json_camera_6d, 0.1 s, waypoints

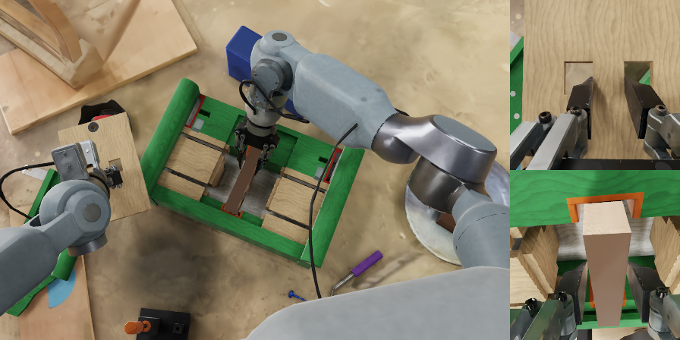R -14 -3 1150, -18 66 73, 92 38 -11, 34. L -301 3 1043, -14 -20 97, 95 -29 8, 26. Camera 1221, 0 -27 -96
{"right": {"position": [-0.014, -0.003, 1.150], "rotation": [0.350, -0.654, 0.671, 0.920, 0.375, -0.114], "gripper": 0.034}, "left": {"position": [-0.301, 0.003, 1.043], "rotation": [-0.264, -0.937, -0.230, 0.954, -0.289, 0.083], "gripper": 0.026}}

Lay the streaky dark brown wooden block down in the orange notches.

{"right": {"position": [-0.013, -0.004, 1.151], "rotation": [0.343, -0.654, 0.674, 0.922, 0.371, -0.109], "gripper": 0.023}, "left": {"position": [-0.301, 0.003, 1.043], "rotation": [-0.266, -0.936, -0.229, 0.954, -0.290, 0.078], "gripper": 0.014}}
